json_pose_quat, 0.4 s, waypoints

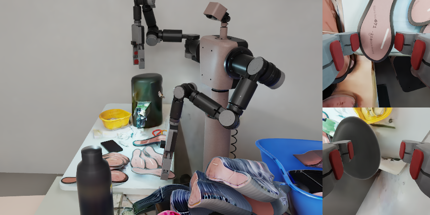R 344 -487 391, 0 0 -100, 0 -100 0, 106. L 452 295 35, 16 -4 -99, -40 -92 -2, 70. Camera 945 1617 889, -32 -88 -34, -94 34 0
{"right": {"position": [0.344, -0.487, 0.391], "rotation": [0.002, -1.000, -0.001, 0.001], "gripper": 0.106}, "left": {"position": [0.452, 0.295, 0.035], "rotation": [0.005, 0.975, -0.205, 0.082], "gripper": 0.070}}

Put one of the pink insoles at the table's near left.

{"left": {"position": [0.453, 0.296, 0.023], "rotation": [0.004, 0.975, -0.205, 0.082], "gripper": 0.095}}
